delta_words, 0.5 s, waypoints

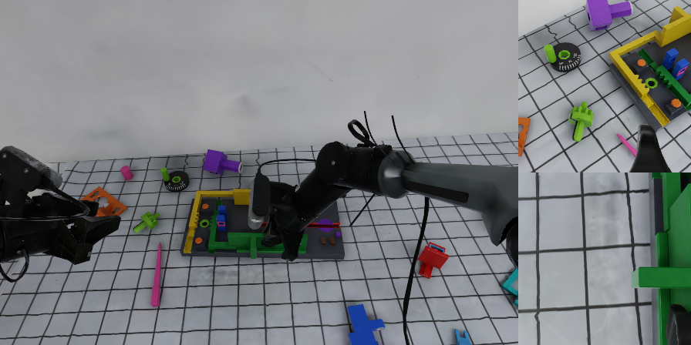R -1 517 323, -49 87 2, 4 0 100, 8. L -241 367 270, 43 62 65, 83 1 -56, 42. Camera 577, -3 72 69, 100 4 0

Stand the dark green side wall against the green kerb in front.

R left 2 down 2 near 1 tipaway 0 open 12 L left 34 up 10 away 73 tipaway 3 ccw 23 tipright 5 close 13
